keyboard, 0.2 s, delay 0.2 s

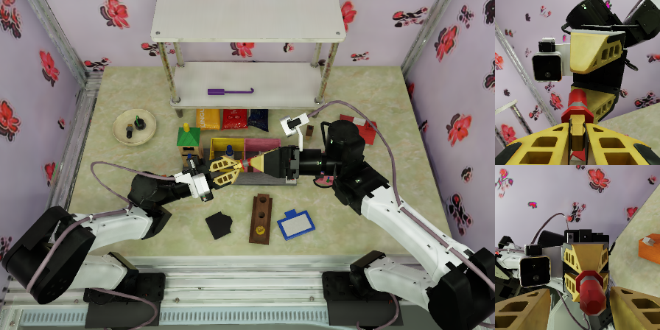R 23 640 370, -99 9 7, 12 81 58, 40. L -25 661 367, 93 -29 21, 33 50 -80, 10. Camera 952, 0 87 49, 100 0 0

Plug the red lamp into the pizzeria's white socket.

R> f1 x1 L> x10
